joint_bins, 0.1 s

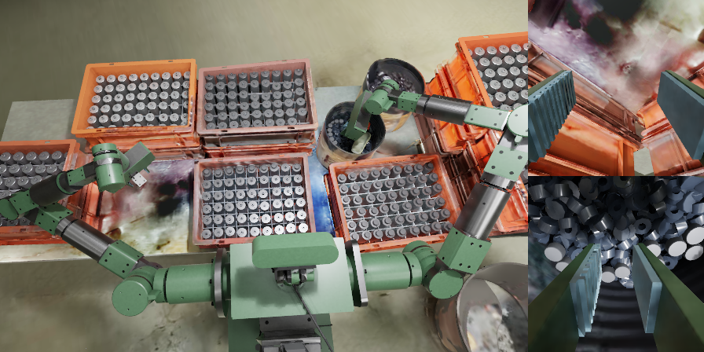R joints 37 70 -45 -92 -48 -53 -20, 515 -278 133, 9 19 -98, -91 41 0, 22. L joints -22 36 -21 -125 -114 118 61, 334 441 240, 16 14 -98, -68 74 0, 59. Camera -24 52 1128, 35 -1 -94, -6 -100 -1

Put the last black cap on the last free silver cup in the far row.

128 131 125 129 131 132 127 66 128 128 128 128 128 128 128 177
